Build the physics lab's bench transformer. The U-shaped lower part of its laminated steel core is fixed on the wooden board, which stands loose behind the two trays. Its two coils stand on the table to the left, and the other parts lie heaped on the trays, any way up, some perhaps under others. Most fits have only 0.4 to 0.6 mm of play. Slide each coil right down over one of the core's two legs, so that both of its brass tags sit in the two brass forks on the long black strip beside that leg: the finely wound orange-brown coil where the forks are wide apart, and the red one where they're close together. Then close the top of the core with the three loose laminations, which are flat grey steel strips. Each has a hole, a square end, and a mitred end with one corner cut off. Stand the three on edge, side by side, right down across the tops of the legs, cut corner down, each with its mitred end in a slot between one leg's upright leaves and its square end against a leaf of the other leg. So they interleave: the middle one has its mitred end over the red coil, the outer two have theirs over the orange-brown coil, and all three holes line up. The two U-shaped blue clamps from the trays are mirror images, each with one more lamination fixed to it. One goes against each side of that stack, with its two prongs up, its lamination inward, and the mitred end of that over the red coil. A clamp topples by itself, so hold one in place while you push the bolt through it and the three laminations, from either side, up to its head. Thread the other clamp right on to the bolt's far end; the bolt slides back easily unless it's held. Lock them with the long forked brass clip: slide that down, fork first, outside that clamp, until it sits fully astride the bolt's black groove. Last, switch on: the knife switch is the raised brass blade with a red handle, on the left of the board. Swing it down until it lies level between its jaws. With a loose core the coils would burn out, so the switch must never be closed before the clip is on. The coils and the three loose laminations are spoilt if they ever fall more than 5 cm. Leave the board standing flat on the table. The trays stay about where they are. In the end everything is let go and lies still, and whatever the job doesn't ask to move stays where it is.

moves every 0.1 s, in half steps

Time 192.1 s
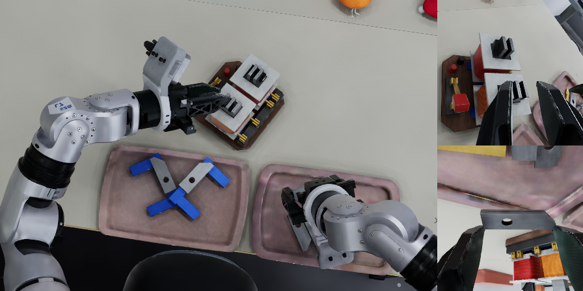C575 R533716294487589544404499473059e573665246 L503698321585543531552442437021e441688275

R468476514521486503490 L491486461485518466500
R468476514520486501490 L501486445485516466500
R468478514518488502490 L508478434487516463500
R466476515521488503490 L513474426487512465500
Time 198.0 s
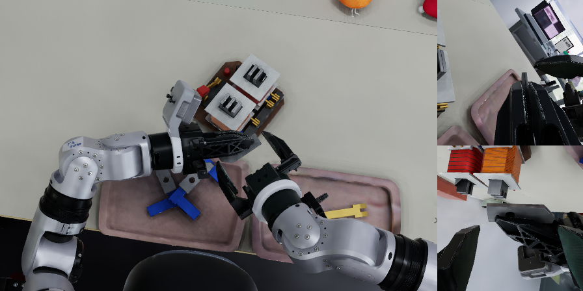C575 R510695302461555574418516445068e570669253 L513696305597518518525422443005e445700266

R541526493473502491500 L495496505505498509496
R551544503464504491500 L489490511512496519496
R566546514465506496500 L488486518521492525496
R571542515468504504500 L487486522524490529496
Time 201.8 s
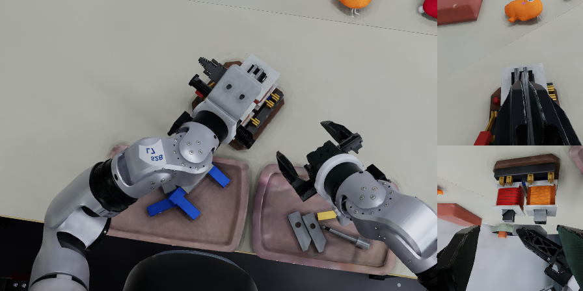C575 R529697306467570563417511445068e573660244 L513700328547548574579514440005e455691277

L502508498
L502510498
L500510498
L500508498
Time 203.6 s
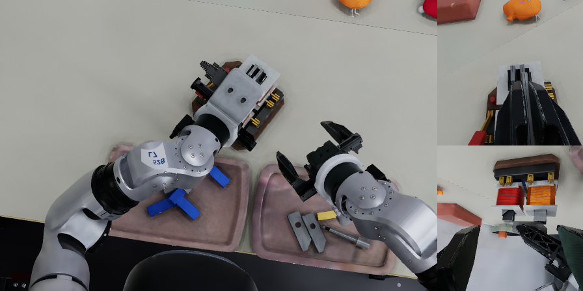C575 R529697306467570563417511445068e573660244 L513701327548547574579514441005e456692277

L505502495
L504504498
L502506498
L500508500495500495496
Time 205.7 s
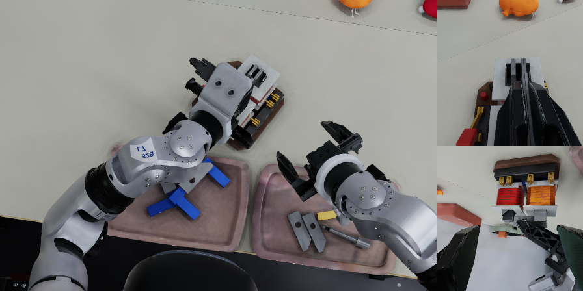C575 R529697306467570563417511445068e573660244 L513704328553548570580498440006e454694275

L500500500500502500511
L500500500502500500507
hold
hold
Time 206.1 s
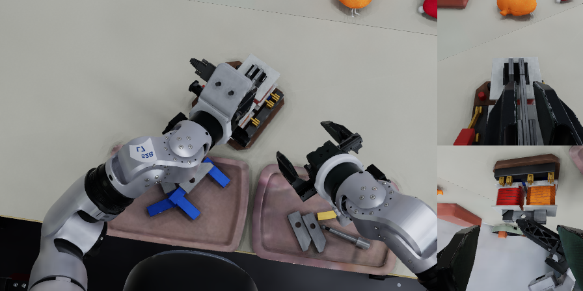C575 R529697306467570563417511445068e573660244 L513704327554548569580498440015e454694275

hold
L498492500
L498484498
L495476495
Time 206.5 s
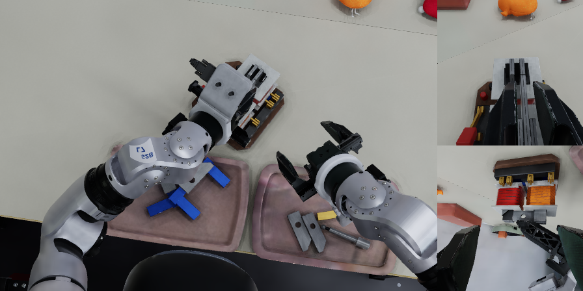C575 R529697306467570563417511445068e573660244 L513703327553548570580499440015e454694275

L493468493
L495476495
L498486498
L498492502
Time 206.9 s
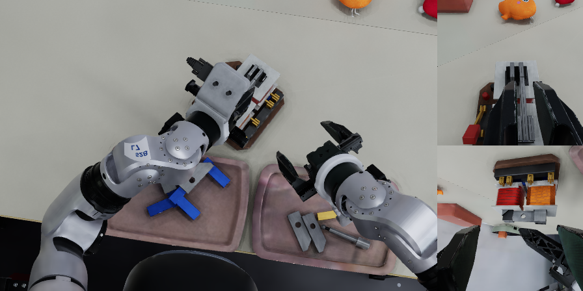C575 R529697306467570563417511445068e573660244 L512700326553548570580499440015e454693276

L500494502
L500494502
L500494502
L500496500
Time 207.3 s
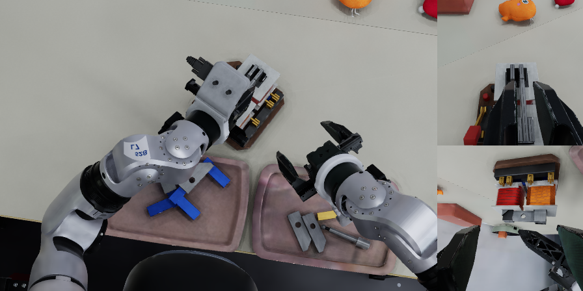C575 R529697306467570563417511445068e573660244 L512699326553548570580499440015e454693276

hold
hold
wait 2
R500512502488502504500 L493492493500504502500
R501524506479502507500 L484484488502508502500
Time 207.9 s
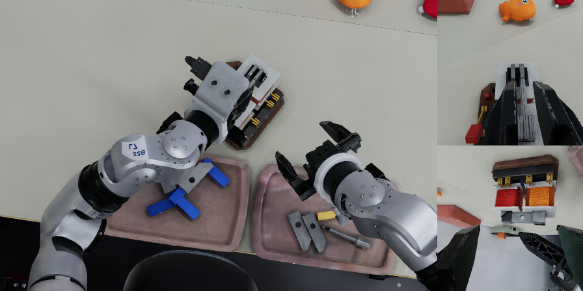C575 R529698306466571561418509444068e573661246 L511698326554548570579499439015e453692276

R505534509471504510493 L482480484504510503500
R507538507469504510493 L486480482504510501500
R509538505469502508494 L488486481502512502500
R509536505471502506500 L484486482502510502500
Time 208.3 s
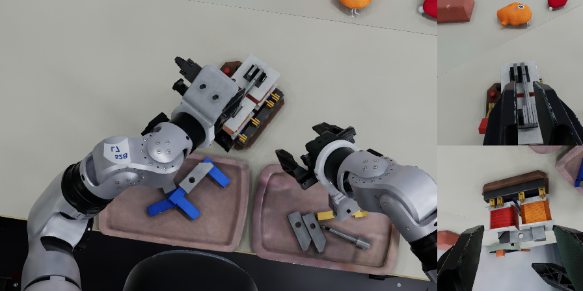C575 R528704307461579547417493444060e571664251 L508694323557546568576503435015e449691276

R510532503474502503494 L484488484500510502500
R510528501476500503495 L486488482500510502500
R510522499480500503500 L484490484500510502500
R510520499482500502500 L484488484502508502500
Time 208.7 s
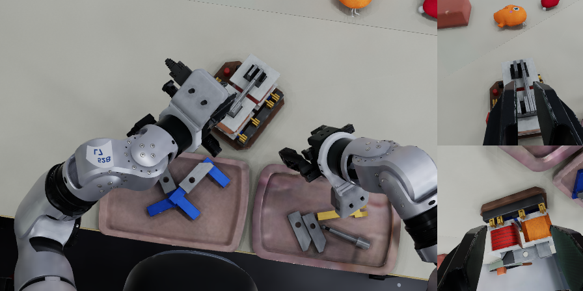C575 R529709307459584536418483446055e569665255 L505691321560546566572505431015e446689276

R510520497484500502495 L484488484502508502500
R509518495484498502495 L484488484502508502500
R507516495486498500493 L482488484500510502505
R507512495488498500495 L482488484500510502505
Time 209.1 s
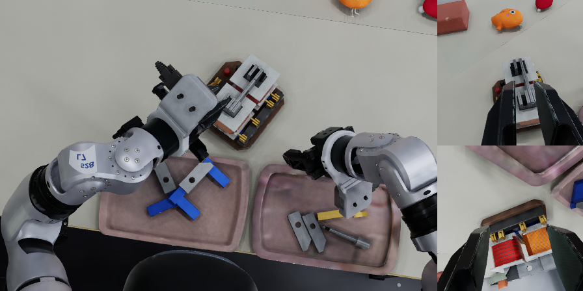C575 R530713306457586527419476447048e568665257 L502688318563545563568508427017e442687276

R507514491488498500500 L480488484501510504500
R511514489488496500500 L480486482502510504500
R510514487488496498495 L471476476504514503500e452468486
R510514485488496498495 L464464468506520503500e441458479
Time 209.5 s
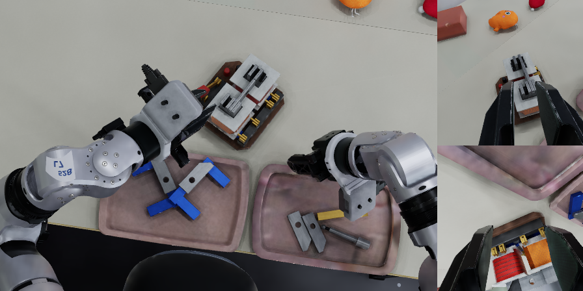C575 R532715304457588520419473447045e567666258 L499685315566545561563512423019e437684275

R510514483488496498493 L475474477502514502500
R510512483488496498495 L494490487500508498500
R510508483489496495493
R512508480489498495495 L496502502
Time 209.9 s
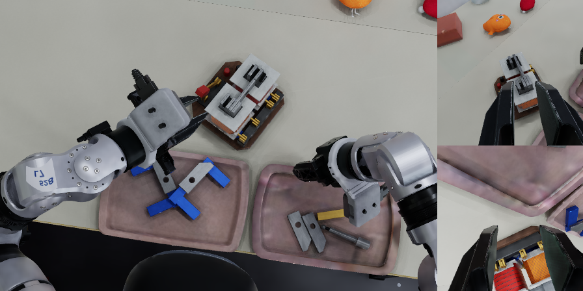C575 R533718300458590511420469448035e567665258 L496682312570545556557514419019e432680273

R513506476491498495493 L495502505
R513506474491498493494e505480493 L495502505
R512504468489496493500e505478493 L495502505
R509506464487498494500 L497502504
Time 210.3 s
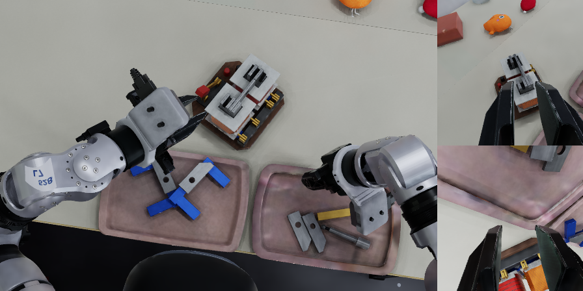C575 R536719296462592506420470449029e567663257 L496682312569545557557514419019e432680273

R513506460487498494500
R513502460489500493500 Le494492497
R518496449487502490500 Le492490497
R517494443485502490500 L502504498
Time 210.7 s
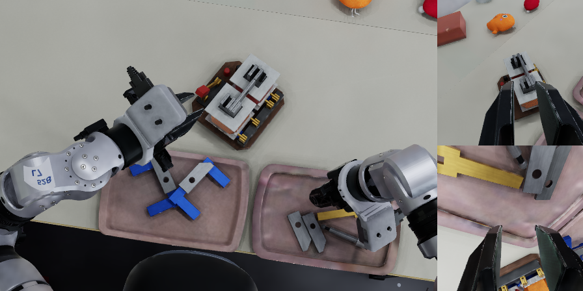C575 R539720290466594501418471451029e569662255 L495682313568544558559514420019e431679272

R513492444483502490500 L505502495
R508492457487502494500
R506490465489504495500
R507490473492504497500e503478490
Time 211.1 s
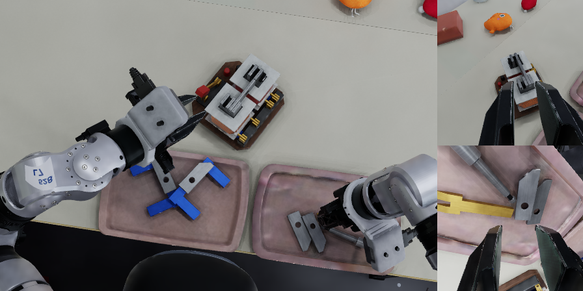C575 R542718281472596494415472455029e570660252 L496682312569545557558513419019e431679272

R503490477492504497500e501476492
R505496475492504497500
R503500473490504497500
R503498479492504499500
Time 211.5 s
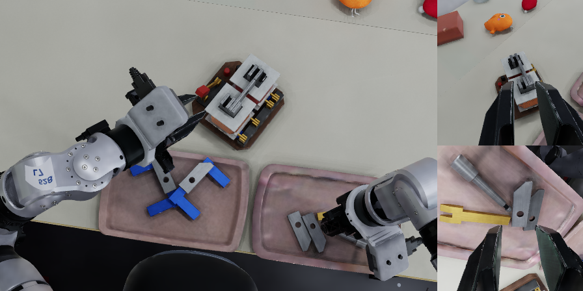C575 R543717278473596491414472458029e571657250 L496682312569545557558513419019e431679272

R503496479492504499500
R504496483494504499500
R500496488
R499498494
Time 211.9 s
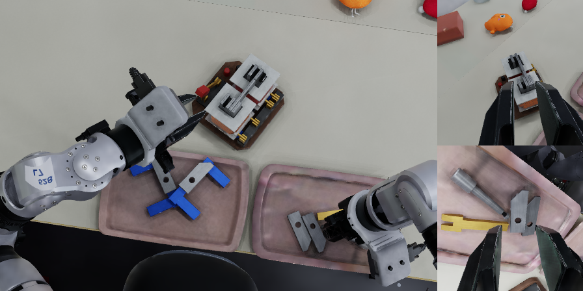C575 R543717276474596489413472460029e571657250 L496682312569545557558513420019e431679272

R499498496
hold
hold
hold
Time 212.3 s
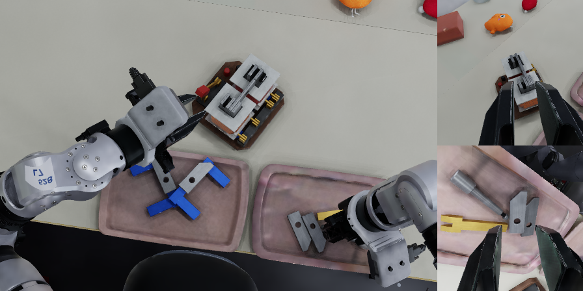C575 R543716276474596488413471461029e571656250 L496682312569545557558513420019e431679272

hold
hold
hold
R493520495505500491500
R485538492510502485500
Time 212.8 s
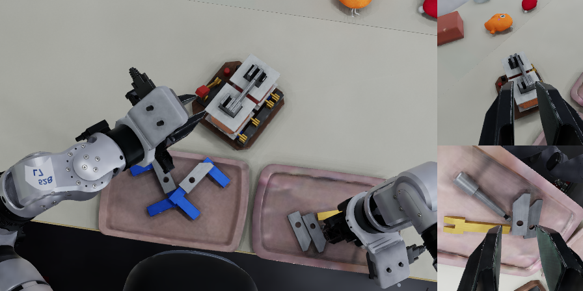C575 R543718275478597490412476460029e571657250 L496682312569545557558513420019e431679272

R476548489510502487500
R476548489508504487500
R483540492505502491500
R487532496
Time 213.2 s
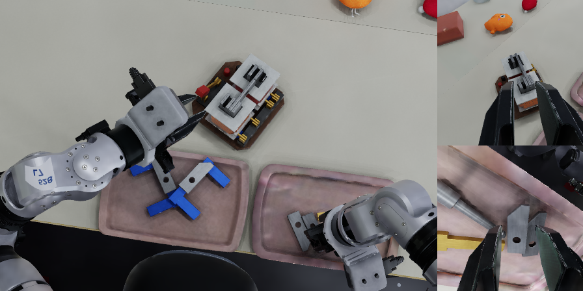C575 R540726274484599495410484460029e571659250 L496682312569545557558513420019e431679272

R494524497
R498518498
R500512500
R500508498
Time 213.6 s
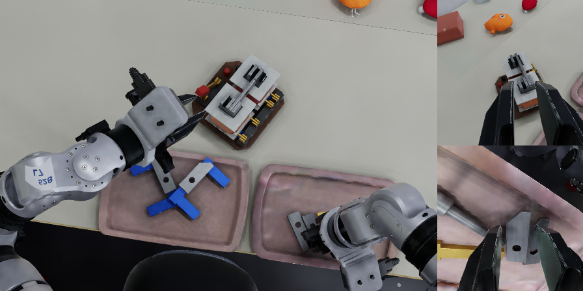C575 R539728274485599495410484460029e571660251 L496682312569545557558513420019e431679272

R500504498500500500471
R500504498500500500471
R500504498500500500481
R499504496500500500481
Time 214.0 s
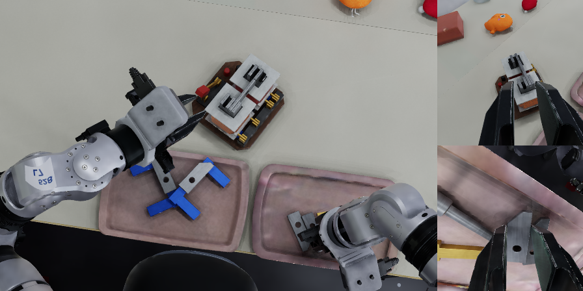C575 R539728274484599496410484460020e571660251 L496682312569545557558513420019e431679272

R499504496498500500481
R499490496
R499476496
R498464498
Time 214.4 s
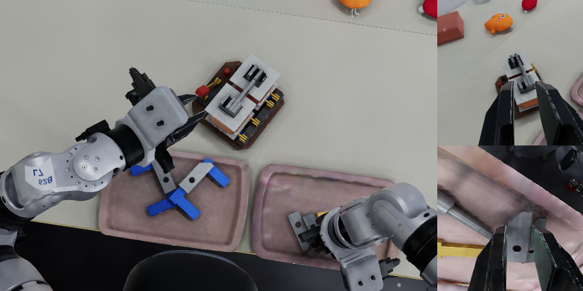C575 R539726274485599495410484460020e571659250 L496682312569545557558513420019e431679272

R498460502
R496472501
R498486502
R498494502
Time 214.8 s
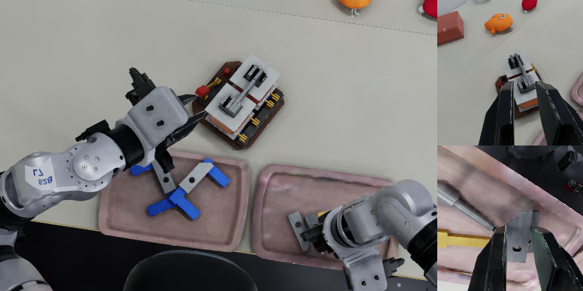C575 R540723273485599494409484461020e571657250 L496682312569545557558513420019e431679272

R497494504
R499494504
R497494504
R497494504
R498496502
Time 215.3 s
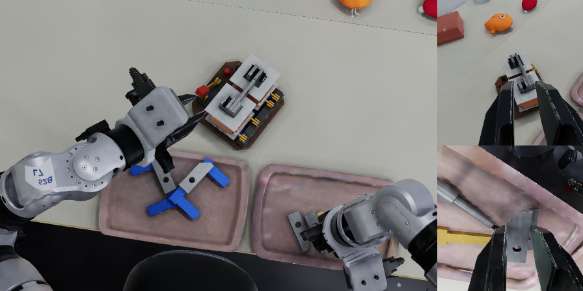C575 R539722274485599495409484461020e571657250 L496682312569545557558513420019e431679272

hold
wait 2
R490498499497494508490 L503500492502510504500
R479498497494490517490 L504498483505518507500
R471500496489486526490 L507498473509528511500
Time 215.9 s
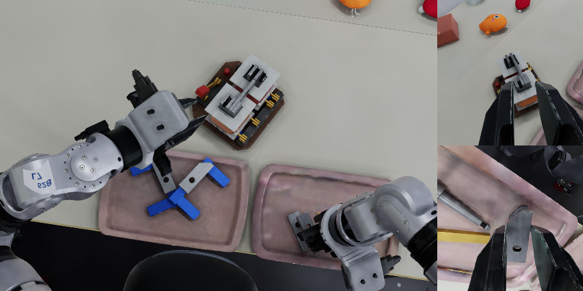C575 R536721273477597491413476457020e571658251 L496682310572546552551516416019e430678272

R465500492486484528490 L508500469512534513500
R461498493484482530490 L508504467514538512500
R459496495482482531490 L504510465512538513500
R457496496482482529490 L504510465511538511500
